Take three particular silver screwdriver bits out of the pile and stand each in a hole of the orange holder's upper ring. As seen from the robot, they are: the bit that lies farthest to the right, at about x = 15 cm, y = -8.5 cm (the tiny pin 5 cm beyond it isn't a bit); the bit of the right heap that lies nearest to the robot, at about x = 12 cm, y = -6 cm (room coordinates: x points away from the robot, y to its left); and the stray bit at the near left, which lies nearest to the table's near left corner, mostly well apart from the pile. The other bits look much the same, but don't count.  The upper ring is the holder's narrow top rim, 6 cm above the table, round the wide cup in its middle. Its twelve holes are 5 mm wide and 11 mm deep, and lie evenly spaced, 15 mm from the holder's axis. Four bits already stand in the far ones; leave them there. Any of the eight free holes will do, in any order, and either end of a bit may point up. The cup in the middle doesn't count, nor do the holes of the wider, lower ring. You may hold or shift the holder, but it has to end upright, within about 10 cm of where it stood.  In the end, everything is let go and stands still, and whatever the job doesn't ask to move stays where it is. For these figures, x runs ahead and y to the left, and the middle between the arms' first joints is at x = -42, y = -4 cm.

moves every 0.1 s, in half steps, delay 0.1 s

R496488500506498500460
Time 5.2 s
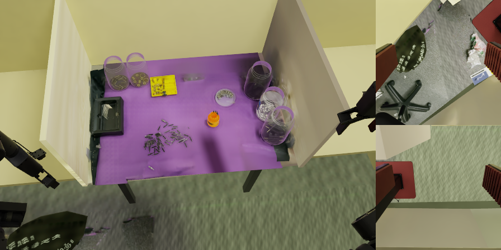C560 R621697355502600501600498506088e667664332 L381740339503600502578499437087e349715304

R494480498510498501460
R496484498508498501460
R496484498508498501460
R494478498510498501474
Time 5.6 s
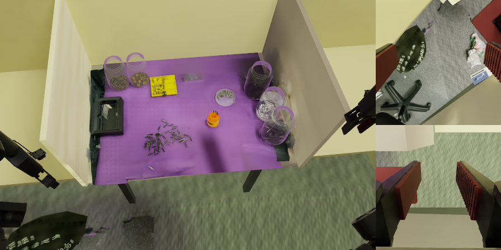C560 R619693355500600508600500507025e666663333 L381740339503600502578499437087e349715304

R496482498508498499488
R496482496508498499500
R494478496510496501500
R498484498508496501500
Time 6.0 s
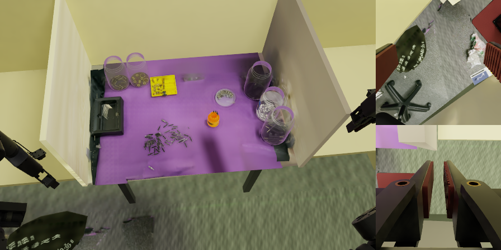C560 R617689355498599515600501510011e665662334 L381740339503600502578499437087e349715304

R498484498508498499500
R494478498512498499500
R496484498508498501500
R496482498508498501500
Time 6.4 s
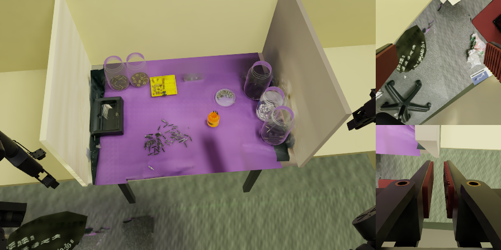C560 R616685354497598521599501511011e664660334 L381740339503600502578499437087e349715304

R494478498512498501500
R496484500508498499500
R496482500508498499500
R496476498510498501500e487490511
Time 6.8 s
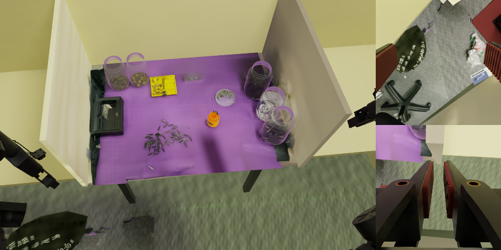C560 R614681354495596528599501513011e663657335 L381740339503600502578499437087e349715304

R498484498508498501500e487494511
R494482498510496501500
R494478498512498499500
R496484500508498499500
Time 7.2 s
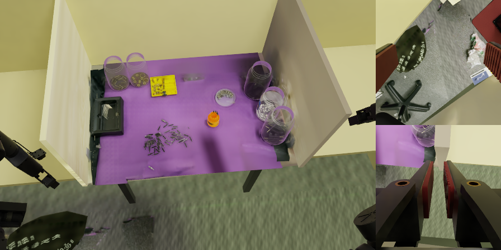C560 R612676354493593536599502515011e662655336 L381740339503600502578499437087e349715304

R496482498508498501500
R494478498510498501500
R496484498508498499500
R500494500e492496505
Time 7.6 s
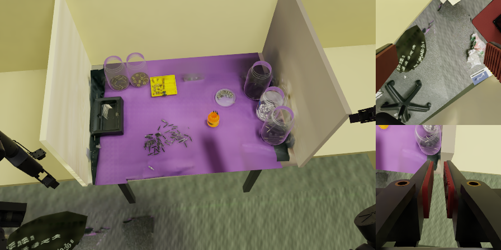C560 R611672353491591541598502517011e661652336 L381740339503600502578499437087e349715304

Re491502507
hold
R504502498
R506502499
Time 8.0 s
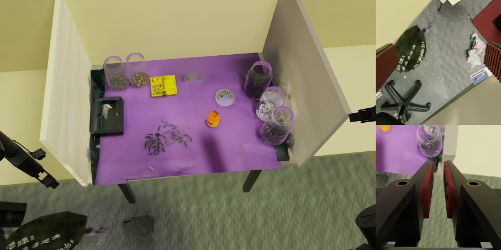C560 R610672353491590542598502518011e660652336 L381740339503600502578499437087e349715304

R504502500
hold
hold
R500498504502504500500e502496498
R492494519504516502500e509484489
